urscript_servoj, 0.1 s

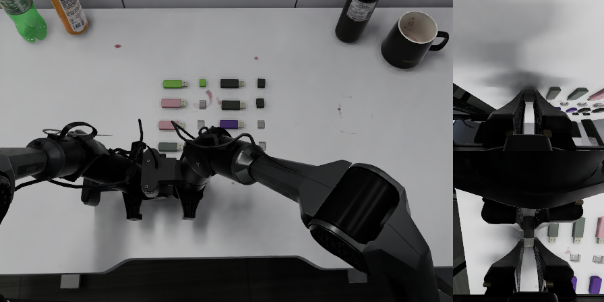R joints 53 127 -81 14 39 -49, 250 70 17, 1 27 -96, 100 0 1, 18. L joints -19 108 -41 -63 32 -52, 250 111 16, 1 -50 -86, 100 1 0, 18. Camera 0 -1 852, 37 -2 -93, 0 -100 2
servoj([0.9275, 2.2091, -1.4074, 0.2496, 0.6731, -0.8499]) # right
rq_move(210) # right
servoj([-0.3287, 1.8833, -0.7194, -1.1074, 0.5524, -0.9151]) # left
rq_move(209) # left

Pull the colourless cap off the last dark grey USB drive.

servoj([0.9293, 2.2092, -1.4124, 0.2343, 0.6943, -0.8246]) # right
rq_move(162) # right
servoj([-0.3322, 1.8775, -0.7153, -1.0926, 0.5445, -0.9163]) # left
rq_move(241) # left
